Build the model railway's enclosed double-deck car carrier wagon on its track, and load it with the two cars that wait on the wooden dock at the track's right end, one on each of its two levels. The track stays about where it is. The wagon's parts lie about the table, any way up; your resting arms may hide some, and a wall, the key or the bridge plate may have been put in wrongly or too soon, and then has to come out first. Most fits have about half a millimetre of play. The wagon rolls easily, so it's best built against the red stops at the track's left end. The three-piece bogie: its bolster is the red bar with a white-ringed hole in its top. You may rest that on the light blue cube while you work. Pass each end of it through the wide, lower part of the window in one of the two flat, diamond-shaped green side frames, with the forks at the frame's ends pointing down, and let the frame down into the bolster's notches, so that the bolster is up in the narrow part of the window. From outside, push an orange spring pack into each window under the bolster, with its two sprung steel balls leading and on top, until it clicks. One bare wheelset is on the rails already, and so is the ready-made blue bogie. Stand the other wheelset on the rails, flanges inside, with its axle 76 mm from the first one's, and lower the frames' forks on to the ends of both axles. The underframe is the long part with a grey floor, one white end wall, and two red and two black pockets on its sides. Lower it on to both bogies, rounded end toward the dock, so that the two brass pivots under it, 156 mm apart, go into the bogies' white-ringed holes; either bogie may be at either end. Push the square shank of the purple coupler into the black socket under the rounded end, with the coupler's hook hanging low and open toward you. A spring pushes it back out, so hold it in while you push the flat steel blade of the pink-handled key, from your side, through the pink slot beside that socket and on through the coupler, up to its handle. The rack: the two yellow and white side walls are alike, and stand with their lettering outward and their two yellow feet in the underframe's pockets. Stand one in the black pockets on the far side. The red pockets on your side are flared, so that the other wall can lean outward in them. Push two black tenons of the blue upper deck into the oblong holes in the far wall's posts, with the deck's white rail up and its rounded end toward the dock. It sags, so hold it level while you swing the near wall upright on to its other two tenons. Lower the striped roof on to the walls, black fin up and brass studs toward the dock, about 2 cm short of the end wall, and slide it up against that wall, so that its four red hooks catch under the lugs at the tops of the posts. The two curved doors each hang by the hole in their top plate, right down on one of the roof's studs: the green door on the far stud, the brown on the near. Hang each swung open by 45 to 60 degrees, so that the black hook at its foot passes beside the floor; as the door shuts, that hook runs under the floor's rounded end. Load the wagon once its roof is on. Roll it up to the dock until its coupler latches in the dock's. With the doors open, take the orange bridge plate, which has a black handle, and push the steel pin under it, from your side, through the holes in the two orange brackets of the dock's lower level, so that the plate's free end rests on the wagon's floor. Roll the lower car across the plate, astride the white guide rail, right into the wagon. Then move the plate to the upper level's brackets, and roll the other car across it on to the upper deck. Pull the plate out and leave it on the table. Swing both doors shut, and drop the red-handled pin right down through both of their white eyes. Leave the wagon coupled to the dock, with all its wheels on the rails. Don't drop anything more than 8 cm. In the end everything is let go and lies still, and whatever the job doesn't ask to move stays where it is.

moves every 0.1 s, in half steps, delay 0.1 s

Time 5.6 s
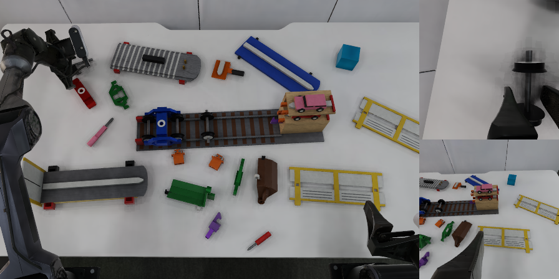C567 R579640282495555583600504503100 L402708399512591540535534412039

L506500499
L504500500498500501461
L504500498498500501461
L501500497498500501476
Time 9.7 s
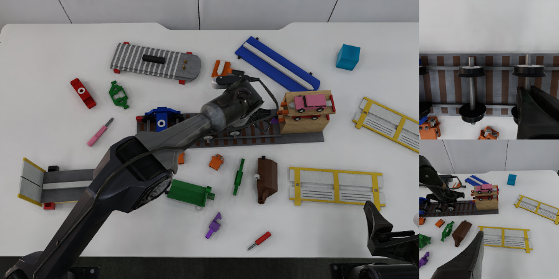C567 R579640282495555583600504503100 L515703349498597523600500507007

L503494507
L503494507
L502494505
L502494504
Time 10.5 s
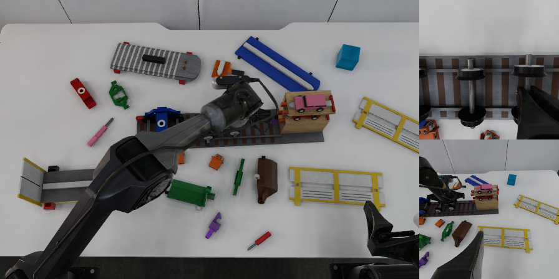C567 R579640282495555583600504503100 L515704350499597525600500506007

L503494501
L503494501
L503496501
hold
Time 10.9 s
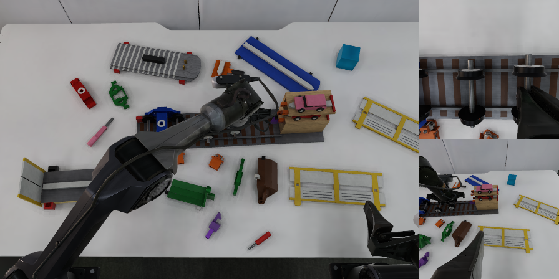C567 R579640282495555583600504503100 L515703350499597525600499506007

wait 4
L503504497502500499494
L506506493504500500494
L507510490506500499494
L509514490
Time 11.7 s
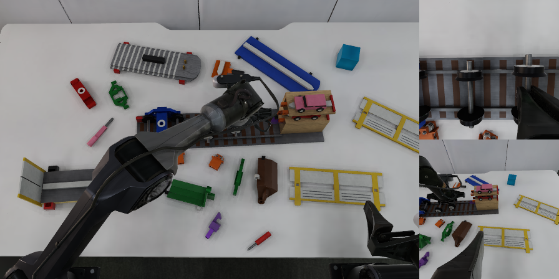C567 R579640282495555583600504503100 L516703350499596527600499506007

L507518490
L502520495
L498520496
L498518495
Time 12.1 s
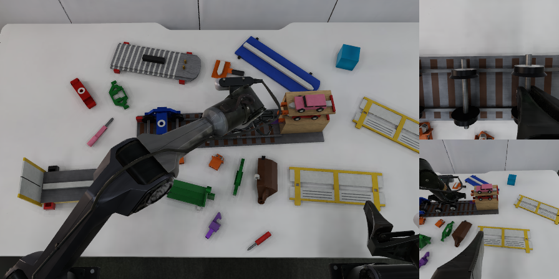C567 R579640282495555583600504503100 L517703350500596529600498506007

L495518493
L495518493
L495518493
L495518493
L498516495
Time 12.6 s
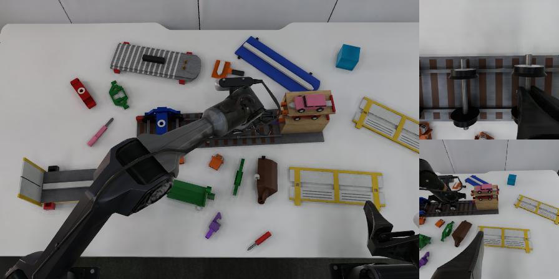C567 R579640282495555583600504503100 L517704350500596529600498506007

L498512496
L498508496
L499504498
hold
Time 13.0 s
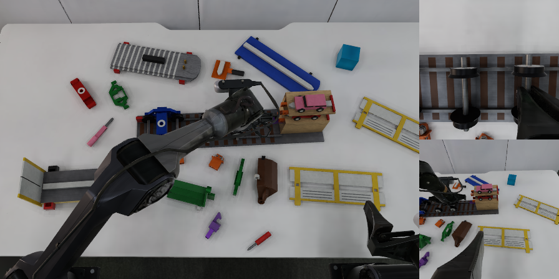C567 R579640282495555583600504503100 L516705349500596528600498506007

hold
hold
L500500500502500499527
L500500500502500499527
L500500500500500500519
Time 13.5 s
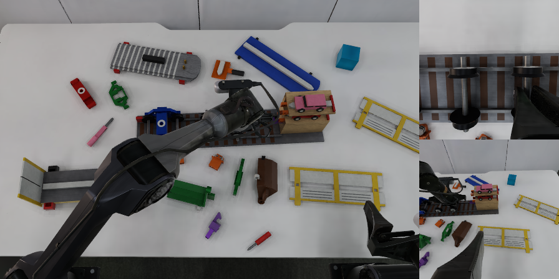C567 R579640282495555583600504503100 L516706349500596529600498506014

hold
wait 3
L498492496
L498486496
L500488496
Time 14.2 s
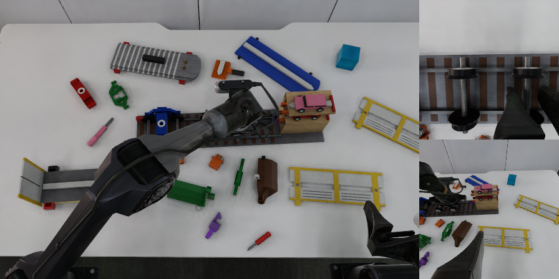C567 R579640282495555583600504503100 L517706349500596529600498506033

L500492496
L498498496
L498500495
L498500496
L500500496
L499488492
L500476489
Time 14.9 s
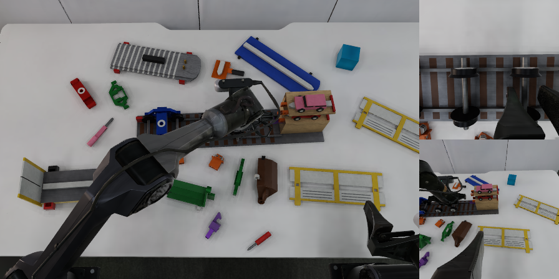C567 R579640282495555583600504503100 L517704349500596529600498506033

L503464477498504501500
L504460465498506501500
L506464445498514501490
L510470428498522501490
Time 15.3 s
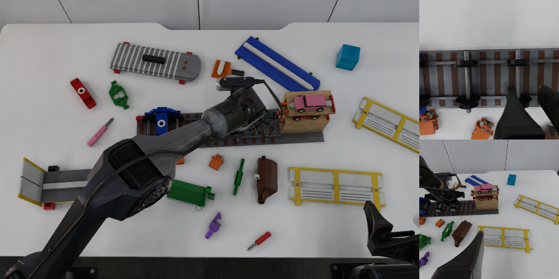C567 R579640282495555583600504503100 L517698345501596529600498504031

L507482442498518501495
L514492442499522498500
L510496439501522497500
L510500434501524497500
